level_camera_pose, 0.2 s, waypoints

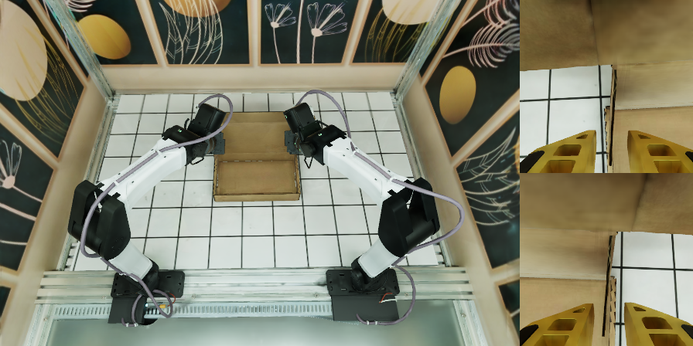R 118 781 551, -3 78 63, 100 -1 6, 19. L -144 778 548, 2 78 63, 100 1 -4, 18. Camera 963, 0 87 49, 100 0 0
R530695388497578563600499506019 L464695387502578563600501496018

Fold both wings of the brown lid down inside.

R530695388497578563600499506017 L464695387502578563600501496017
